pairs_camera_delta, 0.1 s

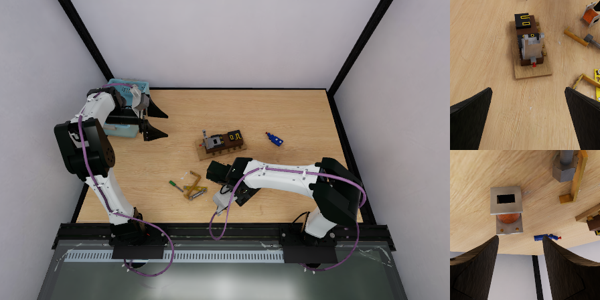R 93 121 815, 14 26 96, -65 -70 29, 54. L -230 -98 814, 96 1 28, 14 85 -51, 89. Camera 849, 0 -50 -86

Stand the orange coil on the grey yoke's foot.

R: position x=+4 y=+28 z=+18 rotation rx=-5.5 ry=+3.2 rz=-0.7 grip=+1 | L: position x=+0 y=+0 z=+0 rotation rx=+0.0 ry=+0.0 rz=+0.0
